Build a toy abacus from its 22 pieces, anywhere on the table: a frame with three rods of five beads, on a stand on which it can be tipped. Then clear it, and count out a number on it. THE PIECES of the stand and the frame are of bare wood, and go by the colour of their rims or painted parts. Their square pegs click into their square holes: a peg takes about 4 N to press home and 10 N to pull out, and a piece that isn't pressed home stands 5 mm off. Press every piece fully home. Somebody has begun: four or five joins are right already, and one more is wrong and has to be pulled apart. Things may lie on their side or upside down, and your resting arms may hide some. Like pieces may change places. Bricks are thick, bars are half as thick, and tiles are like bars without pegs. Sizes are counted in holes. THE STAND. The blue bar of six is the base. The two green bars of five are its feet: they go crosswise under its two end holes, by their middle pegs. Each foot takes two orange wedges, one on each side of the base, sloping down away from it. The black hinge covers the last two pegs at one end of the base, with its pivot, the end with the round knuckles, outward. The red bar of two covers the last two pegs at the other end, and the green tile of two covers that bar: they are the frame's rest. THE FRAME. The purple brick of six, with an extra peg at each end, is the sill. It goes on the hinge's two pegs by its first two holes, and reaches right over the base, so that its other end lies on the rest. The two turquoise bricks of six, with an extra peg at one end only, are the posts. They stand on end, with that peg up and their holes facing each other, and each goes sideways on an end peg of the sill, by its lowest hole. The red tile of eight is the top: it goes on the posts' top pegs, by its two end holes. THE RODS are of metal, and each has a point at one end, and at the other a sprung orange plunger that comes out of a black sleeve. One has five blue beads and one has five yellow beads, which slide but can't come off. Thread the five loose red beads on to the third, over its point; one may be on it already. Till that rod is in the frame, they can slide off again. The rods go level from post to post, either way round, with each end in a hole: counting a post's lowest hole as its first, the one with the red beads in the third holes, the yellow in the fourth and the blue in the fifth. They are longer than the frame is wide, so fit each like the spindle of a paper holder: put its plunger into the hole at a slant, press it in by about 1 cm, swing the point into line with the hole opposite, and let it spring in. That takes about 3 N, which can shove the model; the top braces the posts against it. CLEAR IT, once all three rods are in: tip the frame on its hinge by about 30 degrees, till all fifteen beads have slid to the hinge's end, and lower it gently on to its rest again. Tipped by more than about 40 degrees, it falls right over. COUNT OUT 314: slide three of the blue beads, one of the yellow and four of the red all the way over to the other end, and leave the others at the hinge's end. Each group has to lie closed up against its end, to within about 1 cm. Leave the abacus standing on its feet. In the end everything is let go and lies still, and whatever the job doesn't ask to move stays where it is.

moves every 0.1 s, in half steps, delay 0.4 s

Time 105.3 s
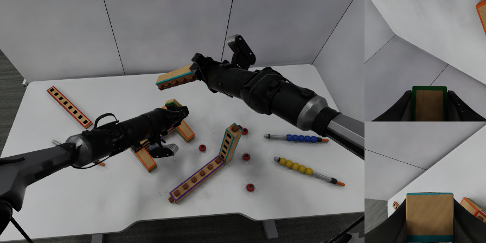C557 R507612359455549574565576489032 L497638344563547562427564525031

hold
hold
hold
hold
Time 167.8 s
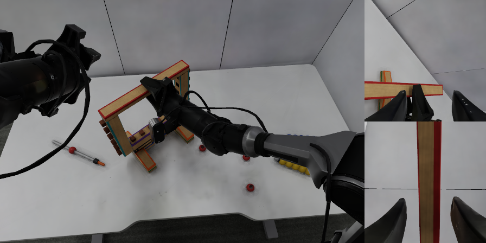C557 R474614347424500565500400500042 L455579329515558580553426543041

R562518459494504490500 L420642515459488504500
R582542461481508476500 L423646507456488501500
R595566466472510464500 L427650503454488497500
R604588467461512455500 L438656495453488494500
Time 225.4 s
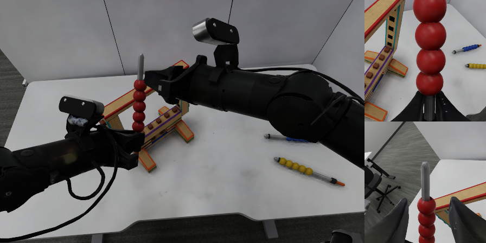C557 R487577319421530553560556558038 L476604307559558556580470447010

R489502508
R480506514
R468512524
R458520529
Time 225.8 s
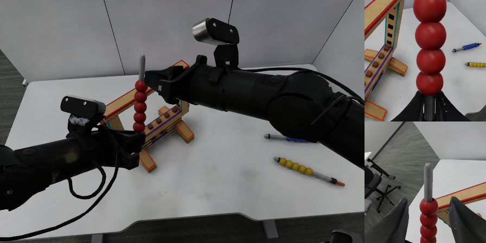C557 R487577319421530553560556558038 L476605307559559555580470447010

R456522530
R457520527
R471514518
R483508509
R493506505498500499463
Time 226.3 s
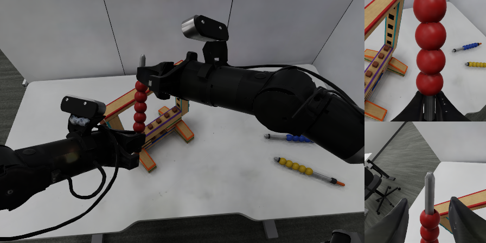C557 R482578323421529553560556558038 L476605307559559555580470447010

R495504502498500499463
R496506503497502498478
R495508502497500498491
R496508500498500499491
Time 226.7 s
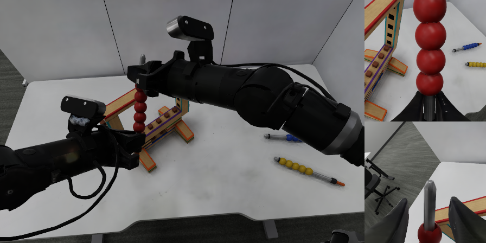C557 R478579325421530553560555558030 L476605307559559555579470447010

R497508501499500497491
R497508501
R497508501
R497508501
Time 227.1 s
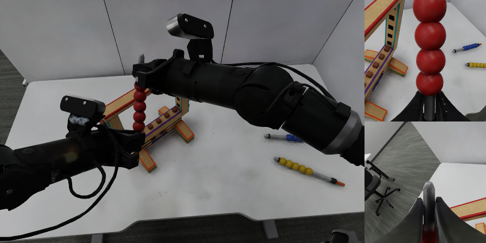C557 R478579326421529554560556558010 L476605307559559556580470447010

R498506499
R498506499
R500506500
R500506500
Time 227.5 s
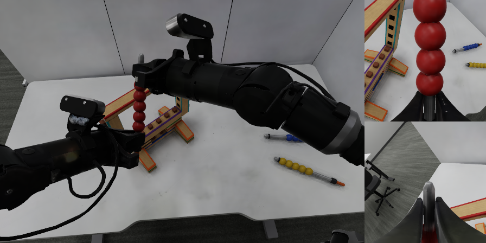C557 R478579326421530554560556558010 L476605307559559556580470447010

R500504500
R500504500
R500504500
R500504500
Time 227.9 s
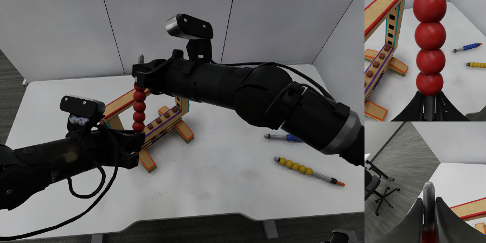C557 R478579326421530554560556557010 L476605307559559555580470448010

R500504500
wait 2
L502500501500500500533
L502500501502500501533
L500500500502500501525
R504484497 L495500504500498500506
R505476498501502507491 L495502504
R505478498501502507491 L495502504
R505478498501500507491 L496502503
R504480500502500505491 L496502503
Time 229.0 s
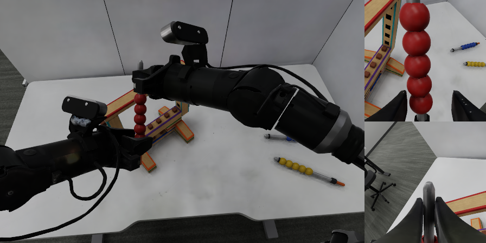C557 R477583326422534553562554557010 L477605306560559555579470446041

R503486499
R500490500
R499494502
R499496502
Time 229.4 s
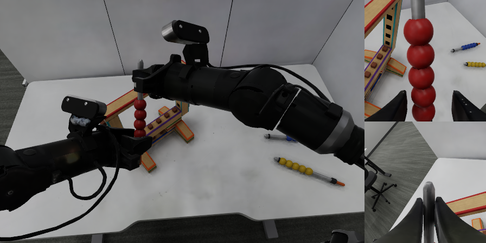C557 R477582325422533553561554557010 L477605306559559555579470447041

hold
hold
hold
R515512513501506498491 L485486489
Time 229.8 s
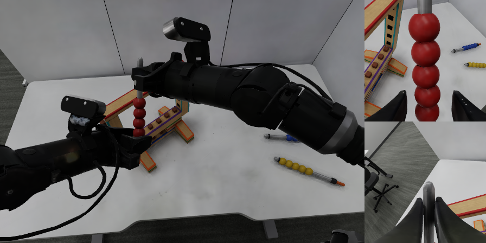C557 R477580325421532553561555558010 L477605307559559555579470447041

R529526526502510497491 L472472480
R552550543503516495491 L462456486501504510500
R567568552504520493491 L459442495505508516500
R584588559502524492491 L473454540505518528500
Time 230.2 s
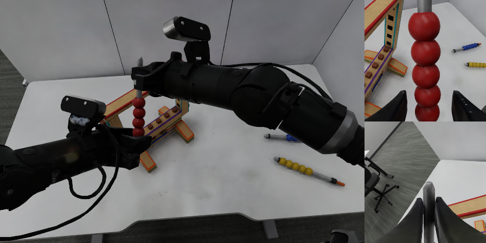C557 R477580325421531553560555558010 L476605307559559555579470447041

R595600560502528492491 L491474577505524535500
R593618559491534504491 L501504608504530537500
R586632555480536516491 L501524620503532536500
R563638551466542536491 L497534615501530531516
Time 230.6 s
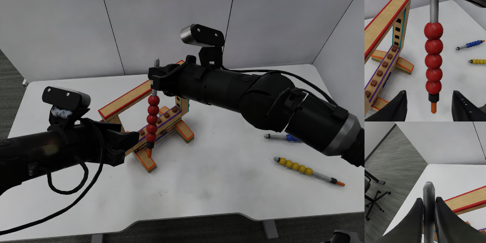C557 R486587332426532560566554553010 L470598307556561555580476445041

R544642548455544551491 L495534607502528524516
R523640545448546565491 L496534589503524515509
R511636538444548574491 L499536575503520511500
R506622531448548572491 L511534550502512505500
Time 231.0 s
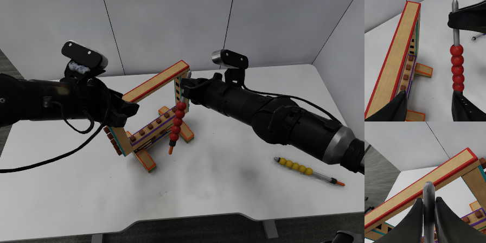C557 R500606341438533571573558537010 L470599325551572548574492434045

R508614527453546568491 L522534531501508503500
R502596522464540556491 L521518516
R495582518471534548491 L517504507
R478556511480522528491 L509498500
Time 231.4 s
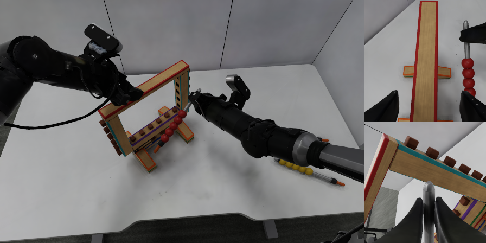C557 R505627348446534577553585500010 L469606341549576542566499425057

R467536506487512515491 L507496499
R463516504494504506491 L507496499
R466510504 L505496498
R474510501 L503498499
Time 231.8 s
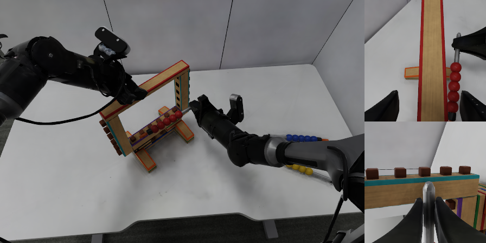C557 R505642353455534582522594473010 L470610344549577541565500424057

R478510499
R486512497
R491512495
R494512494
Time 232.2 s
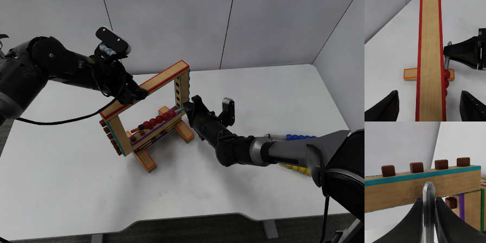C557 R500644354457534583516594470010 L471610344550576541564500423057

R496512495
R494512494
R494512494
R496510495
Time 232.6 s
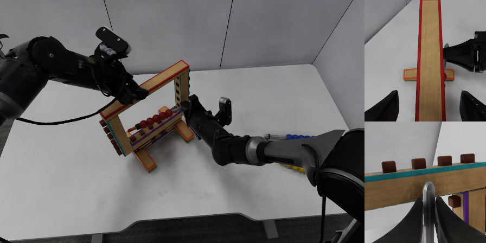C557 R498644355457534584516594470010 L471610344550576541564500423057

R497508496
R499506497
R499504497
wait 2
L511516509
